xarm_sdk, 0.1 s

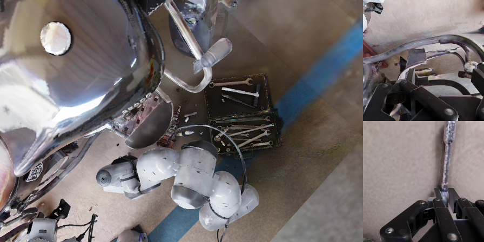R 356 80 -10, 2 -11 -99, 59 81 -7, 18. L 348 323 367, 47 1 -88, -2 100 0, 89. Camera 314 -201 1399, 8 -6 -100, -50 -87 1
right.set_servo_cartesian([356.0, 80.3, -10.3, -175.7, 4.8, 144.3])
right.set_gripper_position(174)
left.set_servo_cartesian([348.3, 323.2, 367.3, -179.7, 28.0, -178.7])
left.set_gripper_position(848)

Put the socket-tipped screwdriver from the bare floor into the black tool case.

right.set_servo_cartesian([355.7, 80.1, 7.4, -175.8, 4.8, 144.4])
right.set_gripper_position(2)
